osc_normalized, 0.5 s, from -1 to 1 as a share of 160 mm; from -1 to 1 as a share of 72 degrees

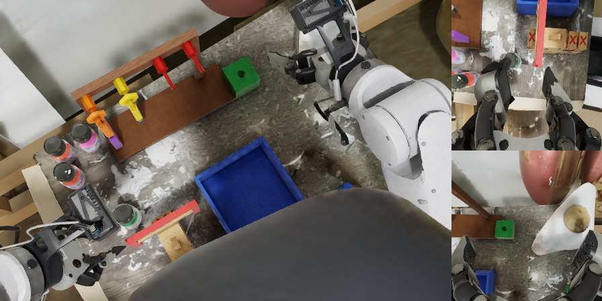R 461 -236 223, 82 14 -55, 15 -99 -2, 121. L 293 149 183, 14 -62 -77, -98 -22 0, 36. Camera 181 7 1022, 19 -8 -98, -38 -92 0

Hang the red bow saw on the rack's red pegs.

[0.000, 0.000, 0.000, 0.000, 0.000, 0.000, -1.00, -0.066, -0.040, -0.021, 0.006, 0.013, -0.060, 0.41]
